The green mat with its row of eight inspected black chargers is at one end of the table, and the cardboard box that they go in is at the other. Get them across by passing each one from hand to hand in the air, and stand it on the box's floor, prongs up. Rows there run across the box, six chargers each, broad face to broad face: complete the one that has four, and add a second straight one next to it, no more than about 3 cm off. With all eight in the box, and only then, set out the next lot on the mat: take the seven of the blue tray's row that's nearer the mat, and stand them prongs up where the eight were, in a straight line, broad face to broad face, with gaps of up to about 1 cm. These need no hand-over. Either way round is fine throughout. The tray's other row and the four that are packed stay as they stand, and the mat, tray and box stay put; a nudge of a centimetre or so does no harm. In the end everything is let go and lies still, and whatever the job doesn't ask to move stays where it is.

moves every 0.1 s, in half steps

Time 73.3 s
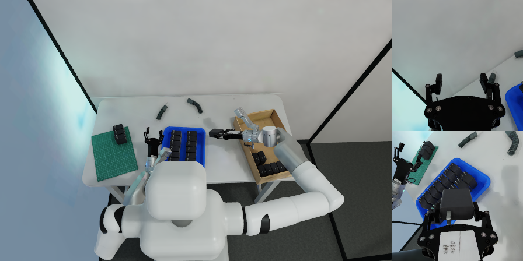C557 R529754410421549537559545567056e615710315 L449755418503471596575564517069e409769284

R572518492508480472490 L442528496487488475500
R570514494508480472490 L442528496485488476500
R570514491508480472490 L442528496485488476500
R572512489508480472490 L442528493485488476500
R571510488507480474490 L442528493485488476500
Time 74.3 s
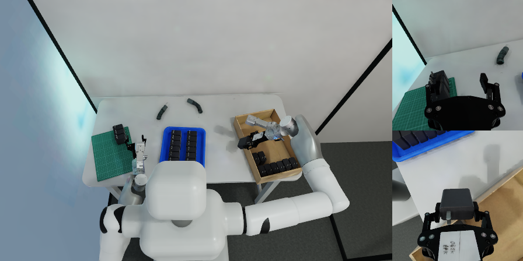C557 R567763402446583517537505593056e616704312 L419770416477503597594527521069e416769274

R569508486509478474490 L442526493485488476500
R569508486507478474490 L444526495485488476500
R571510488507480474490 L444526495488488479500
R570510491508480472490 L445524494490490482500
R566512492508480475490 L456520495493494485500
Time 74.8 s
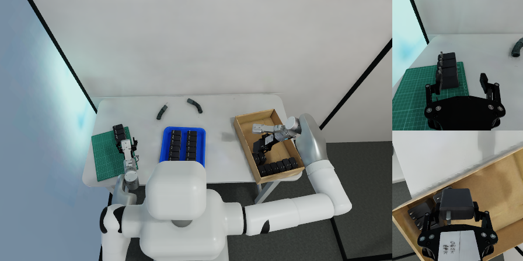C557 R585767399466593514516491598056e617703310 L406777415471519594595511528069e418769273

R555510494506482479490 L471512496495494491500
R542508494504488483490 L481510495495496494500
R531504497506484479490 L482510497496496493500
R529504497506480476490 L480510498496496493500
R513502497504488486490 L487508497495498494500
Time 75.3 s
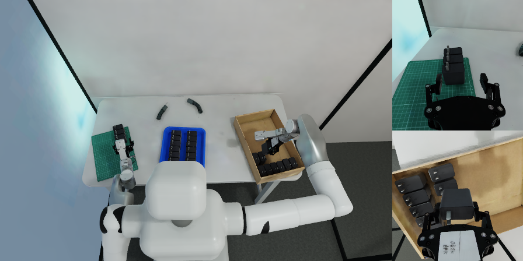C557 R594769397481597515499485599056e617703309 L402779414469524592595506530069e419769273

R513502497504488486490 L487508497495498494500
R516502500506486482490 L487506497496496493500
R513502500507486484490 L487508497498496494500
R513502500506486485490 L487508497498496494500
R514502498504486483490 L487510497495498494500
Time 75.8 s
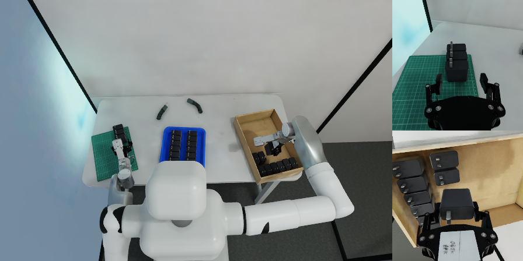C557 R599771397494598517484482597056e617702308 L399781413469529590595502532070e420770274

R513502500504486483490 L487510497495498494500
R508500501504490489490 L490506498
R503498500502496496490 L494504499
L497504500
hold
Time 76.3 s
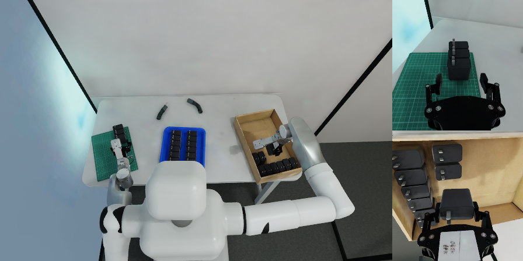C557 R600771397500598519478482596056e617703308 L398782413469531590594500533070e420770275

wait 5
R501520502493500498490 L498520507
R503538500483500496490 L494540515
R499558498478500495490 L493554526
R496568498481500495490 L491554536
R496572495483500496490 L488544541
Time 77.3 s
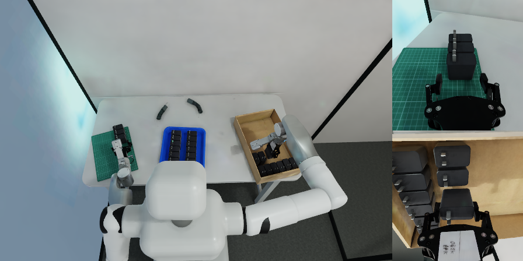C557 R600782397503600506477495597056e615704316 L395793419468531590594500533070e420771279

R496568495485500497490 L486532543
R496552498492502499490 L489522540
R496536498e494494515 L493518535
R499520498497500500514e498486510 L497508521500500500473
R503504503499500498507 L501502507500500500473
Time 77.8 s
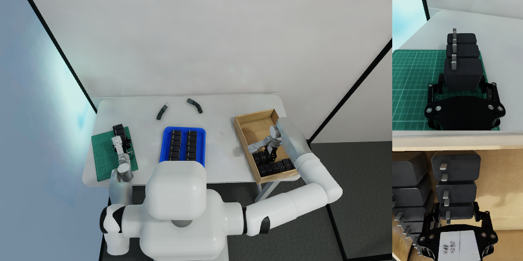C557 R600792396504600500478501597058e613705322 L393798426468531590594500534061e419773287

R499500506 L501500502500500500481
L503502500500500500487
R498480501503500500500 L503486497505504509487
R498460501 L505470493508508516487
R498440504509506508500 L507452489509510521490
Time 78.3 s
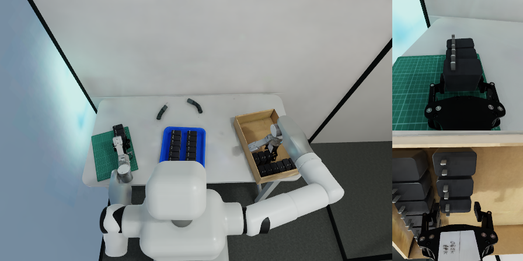C557 R599786397503600503478498597063e614704320 L393794426469525592595506531056e417772285

R495432507513512515500 L508442488511510522490
R484434506512518521500 L518442490512510521490
R465440505512520524500 L526446491512510521490
R450456503503522526500 L537452495512510521490
R439470502496522527500e498486504 L544456497511510519490
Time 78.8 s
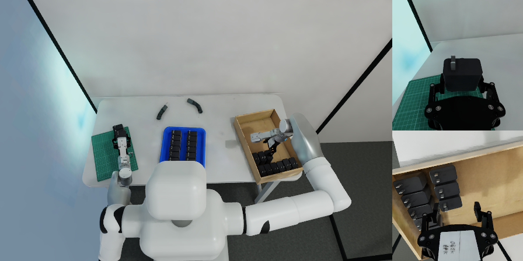C557 R592773398486598511495488599063e616702313 L397781424472511595595520525056e413770281

R433482501491522526500e497488513 L552464500511508519490
R433486504492524525500 L555466501513508518490
R431490505493524526500 L559472502511510517490
R430492504492522528500 L557472502510510518490
R430494504490522529500 L558474504510508518490
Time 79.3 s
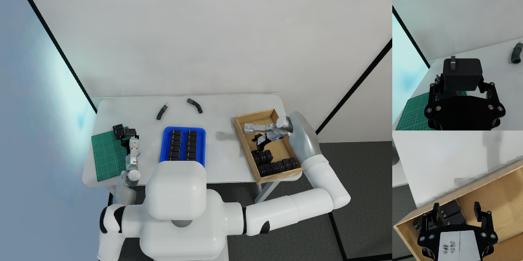C557 R575769399463593510518497598063e616701315 L410774424479498598592534520056e412770280

R430494506492524528500 L558472504511508517490
R431494508491524526506 L561476504511510517490
R430492506491522526506 L558478504510508518490
R431494508492522528500 L558478504510508518490
R431494508492522528500 L559476505513508518490
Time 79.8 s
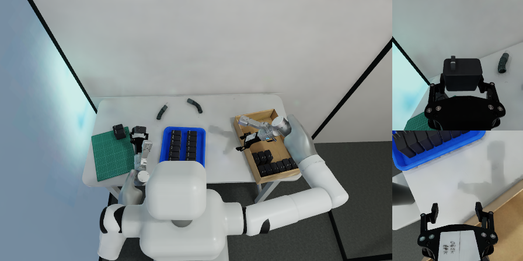C557 R555765402441579515540513591068e615703316 L426767425488485598586548518056e412770283

R431494508489524527500 L559476505513510518490
R428494508490522529500 L558478504510510518490
R431494508492522528500 L557476502510508518490
R431496508491522526500 L558476504511508517490
R430494506491522526500 L558474504511508517490
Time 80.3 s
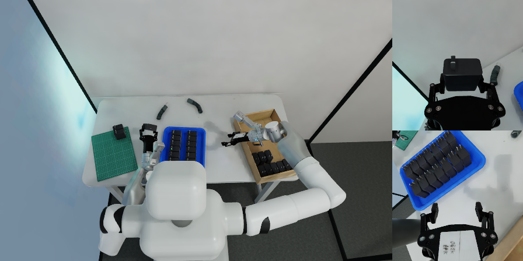C557 R539762406428565524553530580068e615705317 L439762426497476597579559517056e412771287

R429492505492522528500 L558472504511508517490
R430490506492522528500 L555472504510508518490
R431490505490522529500 L555472504510508518490
R431486505490522529500 L555470504511508519490
R431486505491522526500 L554470502513508518490
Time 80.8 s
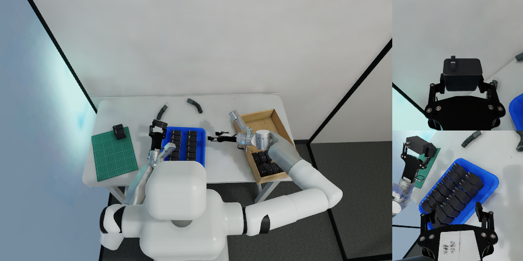C557 R521757410420545539559551562068e614709318 L455754427510466594568571518056e412771293

R431480505492522528500 L554470502511508517490
R430478504492522528500 L554468502510508518490
R433476504492522528500 L552466503510508518490
R433470504492520528500 L551464502513510518490
R439464502490522529500e487534516 L554464502513510518490
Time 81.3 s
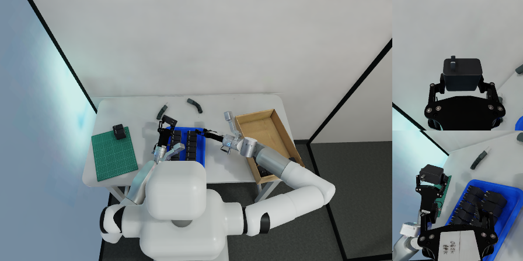C557 R505749413421528555556569545068e612713322 L468747428523460589557579521056e412771300

R444462502492520528500e487536516 L549468503510508518490
R462478495494510518500 L531478500506504510490
R467470499494512518500 L536472499507506512490
R465454505494522524500 L552462500511508519490
R462454498493522529500 L548458501515510521490
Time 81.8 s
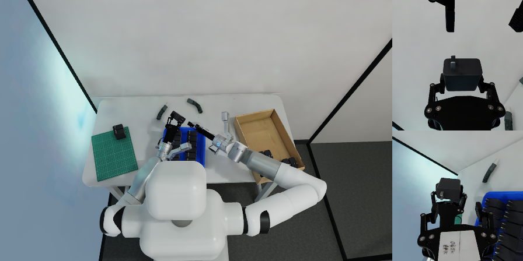C557 R497740415427516567549581534068e610719325 L478741428533459585548585523056e411770306

R468466496493522529500 L538466499515510521490
R483488496494512515500 L520484502509506514490
R488500492497500505500 L507494499
hold
hold
L503500497
L503500497
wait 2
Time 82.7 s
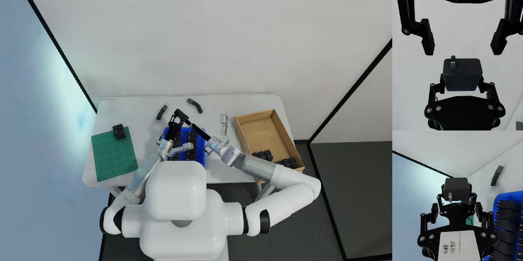C557 R494735414432509573541587527068e607723328 L482737428540457581541587527056e410769310

hold
R489502512
R479502525
R470502536
R465500542
R470500536502498499500
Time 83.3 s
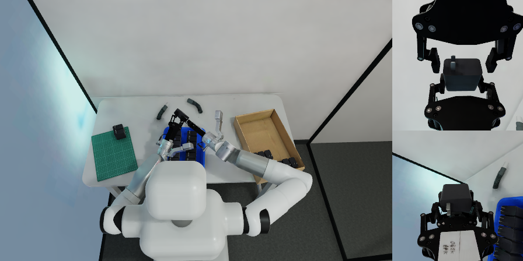C557 R488736421432510573540588526068e602725334 L483737428540457581541587527056e409769310

R478500526
R490498516500500500473e488514507
R495498507500500500473e494512499
R501500502500500500482
R500500500500500500486
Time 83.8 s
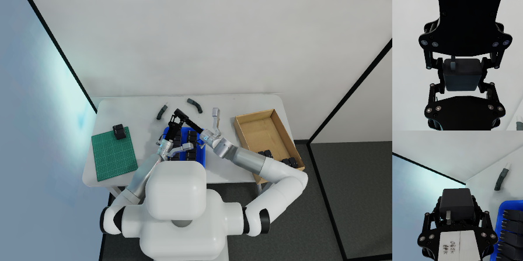C557 R485736424431510572540587527056e599728337 L482737428540457581541587527056e409769310

R501500502500500500486 L500500500500500500515
R501500502500500500486 L500500500500500500514
L500500500500500500512
hold
R513496484502496493490 L494508490497500497500
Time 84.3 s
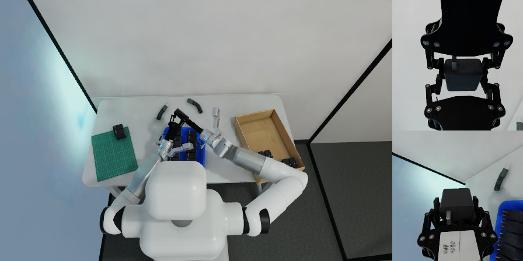C557 R485737424431510572541587527056e600727336 L483737428540456581541587527069e409769309

R527496467504492489490 L488514476496498495500
R547500466505490488490 L475524466496496495500
R558508467504490486490 L466526463496496495500
R569518479504490483490 L455530475494496492500
R568522485506486479490 L449530485493494488500
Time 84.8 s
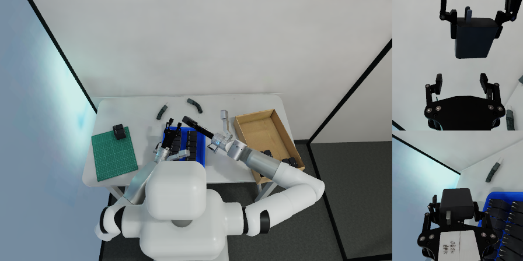C557 R497739415425517564548581535056e609720325 L476742420536457583546585524069e406769300

R572528492508484475490 L444530495490490482500
R573526497508482472490e521476459 L443528498486490477500
R574528501508482472490 L445526499486490477500
R572528502508482475490 L443524501486488477500
R574530501507482474490 L442524502486488477500
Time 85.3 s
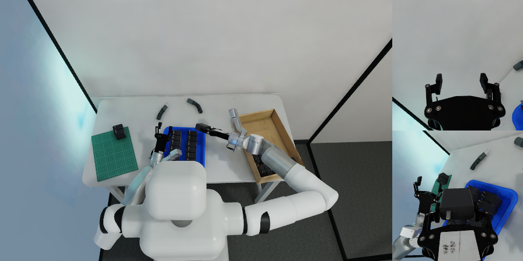C557 R512746413420530552556567549056e614714317 L464748420522461589559578520069e407769293

R572526502508482472490 L442524502488488476500
R571524501508482472490 L443526503488488476500
R572524499507482474490 L444526502486488477500
R574522498508482475490 L442524502486488477500
R574522498509482474490 L443524503486490477500
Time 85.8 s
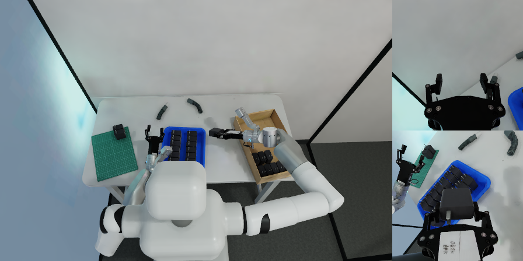C557 R531754410421548537559546566056e615710314 L448755421504470595574565517069e410770286

R573520497508482472490 L443524503486490477500
R571516495507480474490 L442524502488488476500
R571514495508480475490 L442526502486488477500
R571514495508482475490 L444526502486488477500
R572512492508482475490 L443524503486488477500
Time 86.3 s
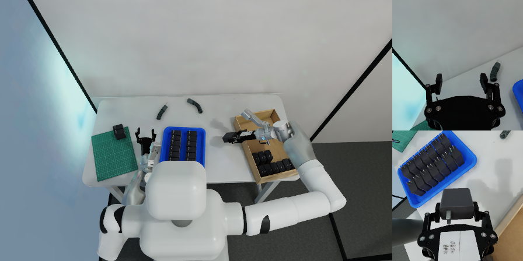C557 R547759408427563527554529579056e616708314 L436761421491481598584551518069e412770282

R570510491509482474490 L444526502486490477500
R572508489509480474490 L442524502486490477500
R571506488508480475490 L442524502486488477500
R573506491509482474490 L442522502488488476500
R572508489509480474490 L443524501488488476500
